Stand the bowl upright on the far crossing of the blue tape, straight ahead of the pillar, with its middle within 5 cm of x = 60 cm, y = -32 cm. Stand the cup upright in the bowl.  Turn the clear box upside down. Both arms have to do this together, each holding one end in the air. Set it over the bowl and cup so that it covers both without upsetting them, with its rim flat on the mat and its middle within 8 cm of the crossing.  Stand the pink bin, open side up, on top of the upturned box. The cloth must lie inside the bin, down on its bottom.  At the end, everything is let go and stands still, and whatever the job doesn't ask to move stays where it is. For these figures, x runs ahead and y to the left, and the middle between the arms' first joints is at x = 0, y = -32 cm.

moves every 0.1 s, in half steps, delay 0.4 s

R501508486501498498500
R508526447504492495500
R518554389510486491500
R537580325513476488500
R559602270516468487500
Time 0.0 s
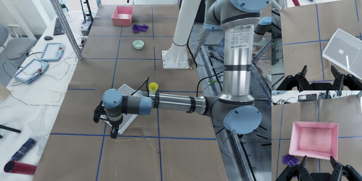C556 R471705727488599492507509599087 L469696320494600496513504599088

R553584306513474490500
R575586284511470489500
R594582273508468490500
R580564319506476491500
R593558315505474493500
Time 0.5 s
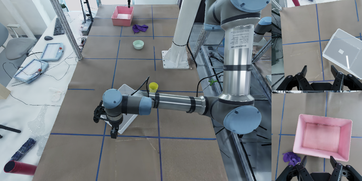C556 R476715705494600497497503600087 L469696320494600496513504599088

R592548332502478494500
R582538358501480496500
R561526400500486496500
R538514437499492497500
R521506468
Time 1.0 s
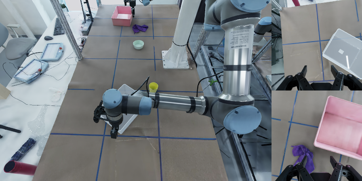C556 R489727674499600500483500598087 L469696320494600496513504599088

R511502483
R506500491
R502500494
hold
hold
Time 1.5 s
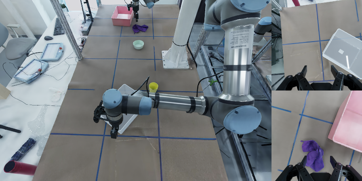C556 R495729664500600500478500598087 L469696320494600496513504599088

hold
hold
hold
R500512500
R500524500500502500500
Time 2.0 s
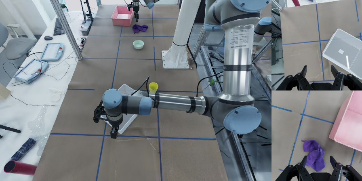C556 R496729663500600500478500598087 L469696320494600496513504599088

R502532501
R502540501500504500500
R503544499
R503548499500504500500
R503548499500506500500
R503548499
R503550499
R503550499
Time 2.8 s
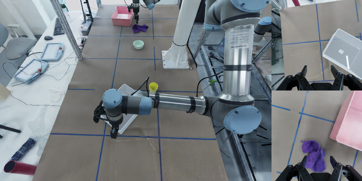C556 R496735663500600500480500598087 L469696320494600496513504599088

R500550500
R500550500
R500550500
R500552500
R500542500
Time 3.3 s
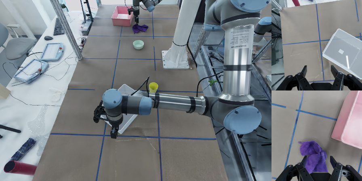C556 R496742663500600500481500598087 L469696320494600496513504599088

R500536500
R500530500
R500524500
R500518500
R500512500502502501460
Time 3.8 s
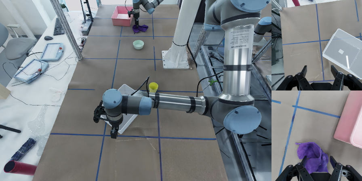C556 R496749663500600500481500598087 L469696320494600496513504599088

R500508500502502501460
R500504500500500500460
hold
R501502503501500498460
R501502503501500498460
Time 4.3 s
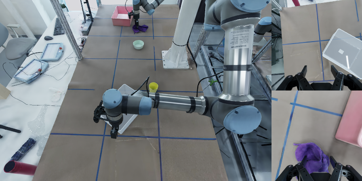C556 R496751663500600500482500598087 L469696320494600496513504599088

R500502504501500498460
R500502504500500500460
R500502504500502500460
R500502504
R500502504
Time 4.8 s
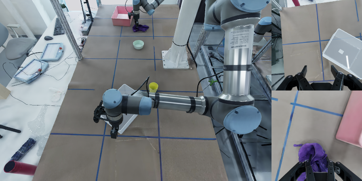C556 R496752663500600500481500598050 L469696320494600496513504599088

R500502504
R500502504
R500478504
R500456504
R497414507503498499490
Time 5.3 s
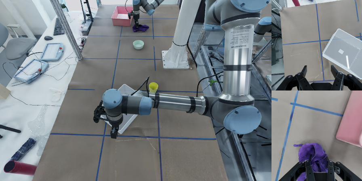C556 R496752662500600499482501598050 L469696320494600496513504599088

R494380509500494500490
R483352521500486500490
R472336534500480500490
R461328545500472500490
R467366539500476500490
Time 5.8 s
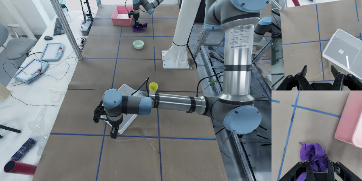C556 R496745663500600500482500598050 L469696320494600496513504599088

R462366541500474500490
R459362544500472500490
R452348550500468500490
R448336555500464500490
R459370544500472500490
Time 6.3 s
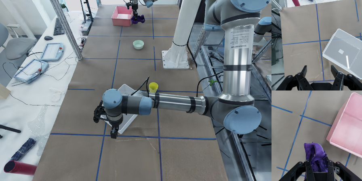C556 R491723668500600500470500596049 L469696320494600496513504599088

R458366546500470500490
R457362548500470500490
R452348552500466500490
R451344554500466500490
R452346552499466502490
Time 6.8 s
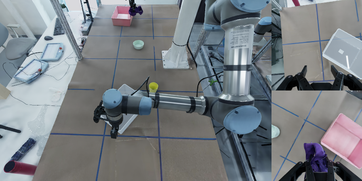C556 R484700676500600501454500589049 L469696320494600496513504599088

R459368544497472501490
R467392534497476501490
R478428523498484499490
R487456516500490500490
R494476509
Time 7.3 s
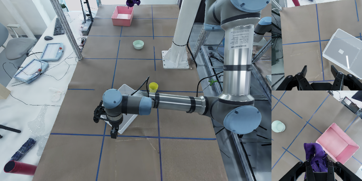C556 R477678683500600500439500580049 L469696320494600496513504599088

R498488506
R499492504
R499496502
hold
hold
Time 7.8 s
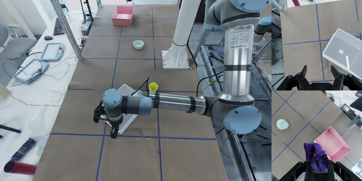C556 R475671686500600500435500576049 L469696320494600496513504599088

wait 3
R491506505500496500490
R470524521500486500490
R440550543500470500490
R407580571500452500490
R387608595500434500490
R377630615500424500490
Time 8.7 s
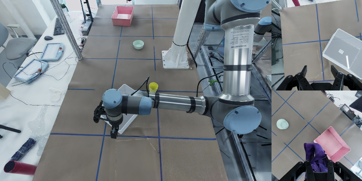C556 R474671686500600500434500575049 L469696320494600496513504599088

R380642624500418500490
R395642624500420500490
R415630612500428500490
R439602588500444500490
R462570558499462497490
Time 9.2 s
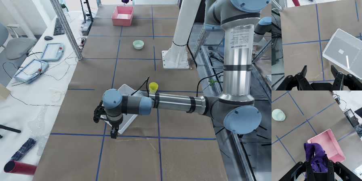C556 R457687701500600500413499549049 L469696320494600496513504599088

R480542533499478497490
R492524516499488497490
R495512507
R499508502
R500504500
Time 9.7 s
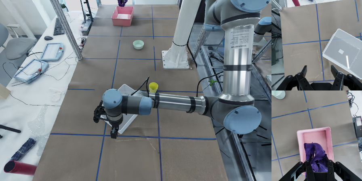C556 R448700713500600500403500525049 L469696320494600496513504599088

hold
hold
hold
hold
hold
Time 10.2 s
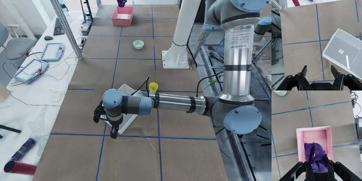C556 R448702714500600500403500523049 L469696320494600496513504599088

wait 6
R499514502
R499526502
R500538500
R501546503
R502548501
R502550501
R502552501
R502552501
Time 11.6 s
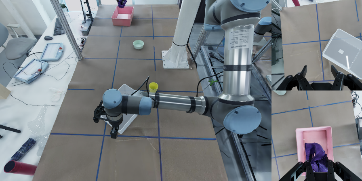C556 R448705714500600500403500522049 L469696320494600496513504599088

R501542503
R501542503
R501542503
R501546503
R502548501
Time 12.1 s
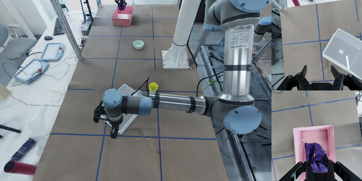C556 R448712714500600500403500522049 L469696320494600496513504599088

R502550501
R502550501
R502552501
R502552501
R501542503
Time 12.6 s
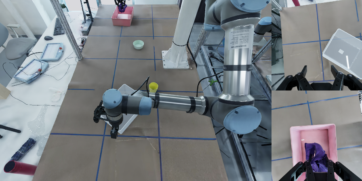C556 R448719714500600500403500522049 L469696320494600496513504599088

R501542503
R501542503
R502538501
R500540496
R498540488
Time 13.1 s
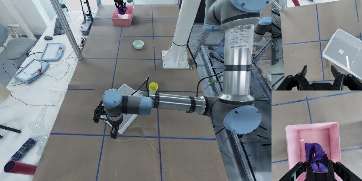C556 R448726714500600500403500522049 L469696320494600496513504599088

R498542484
R495544481
R495544479
R495546479
R496546477
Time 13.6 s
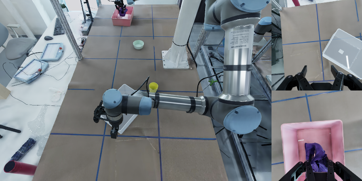C556 R448732713501600500403501523049 L469696320494600496513504599088

R496546477
R497536481
R497536481
R497536481
R497538481
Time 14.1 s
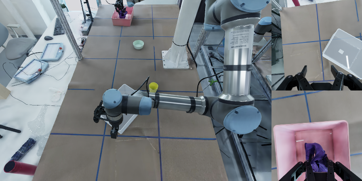C556 R447738710501600500403501523049 L469696320494600496513504599088

R495542479
R495544479
R495542479
R498532484500500500535
R498522488500500500535
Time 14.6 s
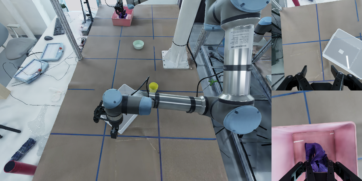C556 R447743707501600500403501523049 L469696320494600496513504599088

R498512493500500500535
R499506497500500500535
R499504497500500500533
R500502500500500500516
hold
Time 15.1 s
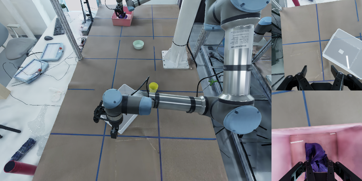C556 R447748705500600500403501523059 L469696320494600496513504599088

hold
hold
hold
hold
hold
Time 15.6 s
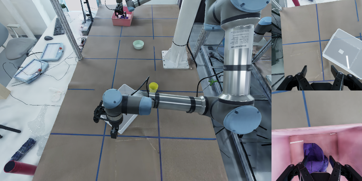C556 R447749704500600500403501523083 L469696320494600496513504599088

hold
R500480500
R500460500
R500426500
R499396502
R506372491500504500500
R510356480498508499500
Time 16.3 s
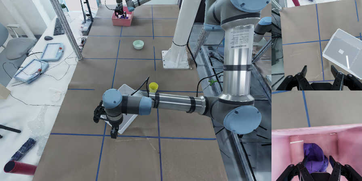C556 R447748704501600500403501522083 L469696320494600496513504599088

R520364461497518497500
R527378444495526496500
R528408440496526494500
R527430444496526494500
R518456460497518497500
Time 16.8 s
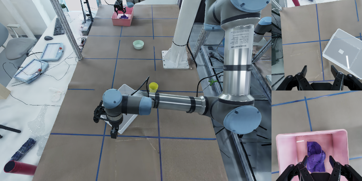C556 R447731703501600500403501524083 L469696320494600496513504599088

R512474475499512497500
R507486488498506499500
R504494495
R503496499
R500498500
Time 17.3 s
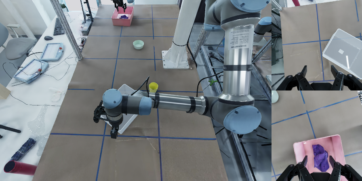C556 R451719695503600497407504536083 L469696320494600496513504599088

hold
R500500496
R500504483500504500500
R501510464501508498500
R503516439501512498500
R508524410501514498500
R510530383501518498500
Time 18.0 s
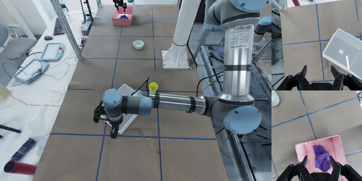C556 R451718693503600497407504538083 L469696320494600496513504599088

R515534360500522500500
R523540339498526499500
R532542321498530499500
R542544306496532499500
R554544293495536496500
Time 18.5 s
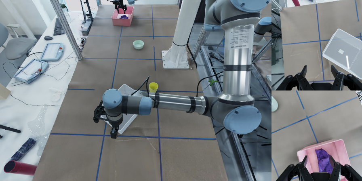C556 R452721680504600497411505546083 L469696320494600496513504599088

R564544284493536495500
R576542281491538494500
R588538279492538493500
R597534282490540492500
R604530287490540492500
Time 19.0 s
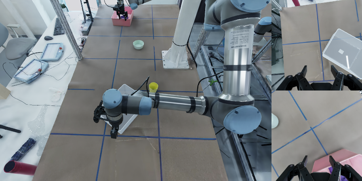C556 R459728651504600494421507561083 L469696320494600496513504599088

R608524298489538489500
R612520310489538489500
R610514324489534489500
R606510340489532489500
R598506360491528490500
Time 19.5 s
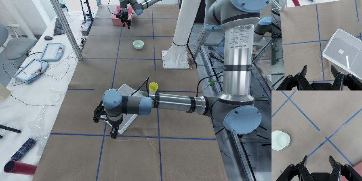C556 R471733623506599489434513574083 L469696320494600496513504599088

R588504382491524490500
R572502406493520491500
R553500431494514493500
R535500456497508497500
R521500474
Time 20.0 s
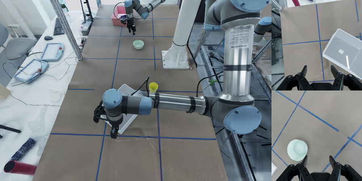C556 R487734599509598482449520584083 L469696320494600496513504599088

R510500485
R506500490
R503502493
R502502494
hold
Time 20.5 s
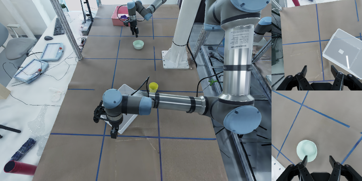C556 R493734591511597480455523586083 L469696320494600496513504599088

hold
hold
hold
hold
hold
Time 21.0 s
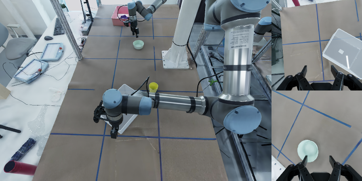C556 R494734590511597480454523586083 L469696320494600496513504599088

R500512500500500500481
R501522496500500500481
R503532493500500500481
R506540490
R507544488500500500463
R507546488500500500473
R507548488500500500473
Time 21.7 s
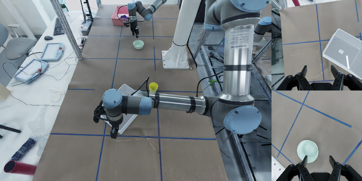C556 R494736590511597480454523586074 L469696320494600496513504599088

R507548488500500500473
R506544490500502500483
R506538491
R503534493
R502524494
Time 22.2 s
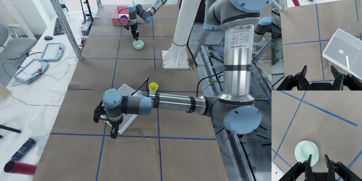C556 R495743588511597480454523586037 L469696320494600496513504599088

R502518494
R501510496500500500463
R501506498500500500463
R501504498500500500463
hold
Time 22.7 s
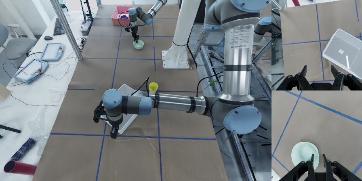C556 R495748587510597480455523586037 L469696320494600496513504599088

R500500500500500500474
R500500500500500500490
hold
hold
hold
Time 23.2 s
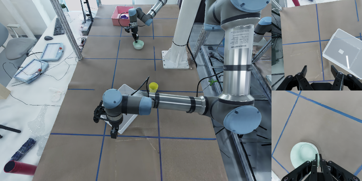C556 R495749587510597480455523586003 L469696320494600496513504599088

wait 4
R500484500
R499466497
R482444484501510498497
R468424472500518500497
R452422459500526500497
R442424451500532500497
R446436453500528500497
R452448459500526500497
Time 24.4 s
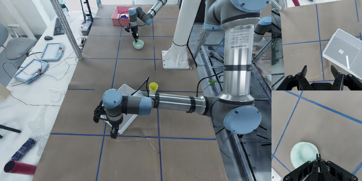C556 R494744585510597480457523588003 L469696320494600496513504599088

R466464472500518500497
R479476483500512500497
R488486493500506500497
R493492497
R496494500
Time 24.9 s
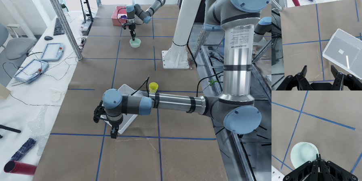C556 R487735578507597478470523592003 L469696320494600496513504599088

R496496500
R497498501
hold
hold
hold
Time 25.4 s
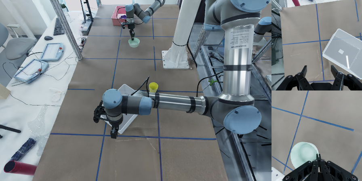C556 R486734577507597478471523593003 L469696320494600496513504599088

hold
R490504492500502500497
R464518471500508500497
R425534440500516500497
R383546404500526500497
R347552371500534500497
R324550346500540500497
R317540333500542500497
R326526336499542502497
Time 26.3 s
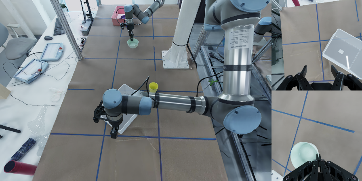C556 R478737571506597478477523595003 L469696320494600496513504599088

R349512354499538502497
R386504386499530502497
R425500423500520500497
R458498455500512500497
R477498476
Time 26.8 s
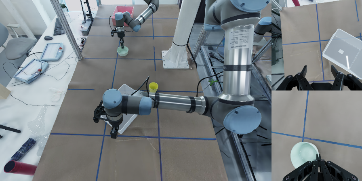C556 R452743548501597477497523597003 L469696320494600496513504599088

R489498489
R493500495
R497500497
hold
hold
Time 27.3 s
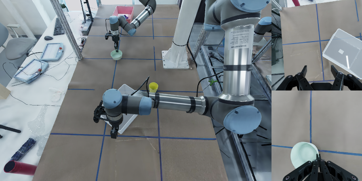C556 R445743541499597477504523597003 L469696320494600496513504599088

hold
R502512501
R502524501
R502532501
R503534499
R505534498
R505528498
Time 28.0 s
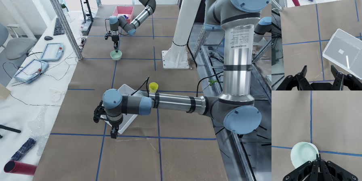C556 R444744541499597477504523597003 L469696320494600496513504599088

R505522498
R505514498500498500532
R505510498500498500532
R505506498500498500532
R505504498498498499532
